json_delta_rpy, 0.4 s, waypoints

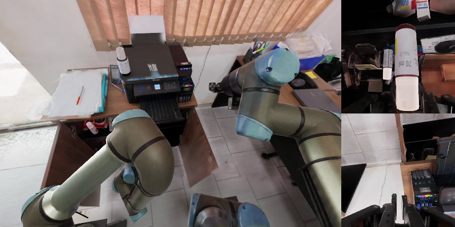R 467 -291 565, 57 -6 -82, 11 99 0, 10. L 499 90 179, 91 -3 -42, 4 100 0, 34. Camera 89 -4 988, 54 -14 -83, -14 -99 7

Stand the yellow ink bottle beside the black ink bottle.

{"right": {"position": {"x": 0.0, "y": 0.0, "z": -0.3}}, "left": {"position": {"x": -19.5, "y": 75.3, "z": 87.2}, "rotation": {"roll": 0.1, "pitch": 0.0, "yaw": 1.4}, "grip": 0.00}}
